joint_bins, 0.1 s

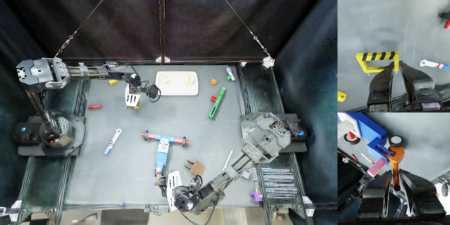R joints 40 34 -7 -50 66 -129, -213 18 78, 48 51 -72, -81 -5 -58, 11. L joints 26 15 18 -8 67 31, 131 149 62, -20 8 -98, -98 3 20, 7. Camera -319 -5 974, 41 -2 -91, -2 -100 2

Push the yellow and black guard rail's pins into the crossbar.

128 128 128 128 128 128 0 130 128 128 119 128 145 0
